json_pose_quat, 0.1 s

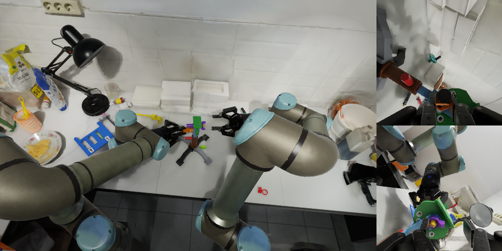R 467 -134 252, -10 99 1, 51 4 86, 53. L 447 4 202, 50 -82 -29, 52 1 86, 22. Camera -96 -38 1053, 56 2 -83, 6 -100 2
{"right": {"position": [0.467, -0.134, 0.252], "rotation": [0.222, -0.151, -0.686, -0.676], "gripper": 0.053}, "left": {"position": [0.447, 0.004, 0.202], "rotation": [0.595, 0.702, 0.390, 0.026], "gripper": 0.022}}

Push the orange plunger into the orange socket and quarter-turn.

{"right": {"gripper": 0.052}, "left": {"position": [0.445, 0.004, 0.200], "rotation": [0.619, 0.703, 0.338, 0.088], "gripper": 0.000}}
